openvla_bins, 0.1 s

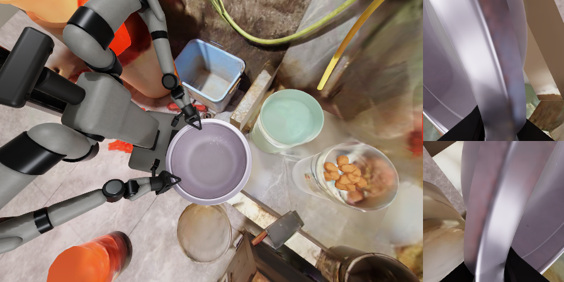R -156 184 657, 70 9 71, 60 -61 -51, 15. L -61 -71 727, 45 70 55, -14 -56 82, 15. Camera 1063, -12 -23 -97

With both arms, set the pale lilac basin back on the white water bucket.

130 127 124 128 128 128 0 128 126 124 130 127 126 0
